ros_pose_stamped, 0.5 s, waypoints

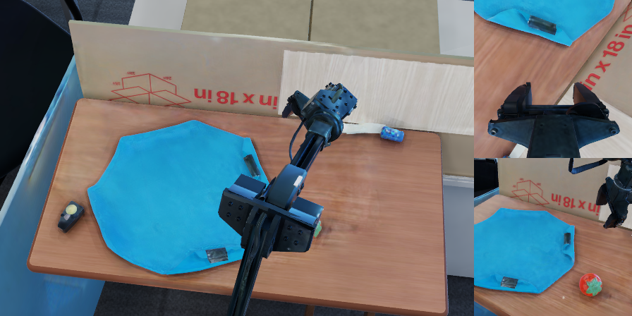R 411 -74 82, 30 31 -90, 68 60 43, 50. Camera -196 -40 965, 52 6 -85, 12 -99 0
pose: {position: {x: 0.4106, y: -0.0742, z: 0.0824}, orientation: {x: 0.398, y: 0.891, z: 0.208, w: 0.075}}
gripper: {position: 0.0502}

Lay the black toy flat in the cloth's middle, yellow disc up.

pose: {position: {x: 0.3222, y: 0.1142, z: 0.0687}, orientation: {x: 0.303, y: 0.946, z: 0.104, w: 0.048}}
